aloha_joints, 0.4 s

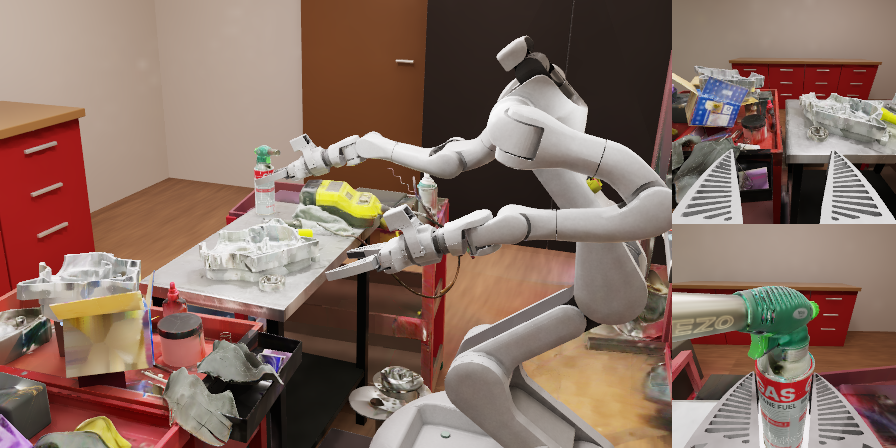R joints -16 -20 -3 -64 16 -31 7, 859 -371 123, 92 0 -38, 0 -100 0, 71. L joints 127 -4 -9 -163 -6 18 -7, 338 261 147, 93 0 -37, 0 -100 1, 119. Camera -211 1664 797, 35 -87 -34, -93 -37 0
[2.224, -0.075, -0.164, -2.849, -0.110, 0.310, -0.120, 0.99, -0.277, -0.346, -0.054, -1.123, 0.280, -0.539, 0.119, 0.59]

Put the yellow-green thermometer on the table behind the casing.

[2.224, -0.075, -0.164, -2.849, -0.110, 0.310, -0.120, 0.99, -0.284, -0.347, -0.052, -1.137, 0.282, -0.546, 0.115, 0.77]
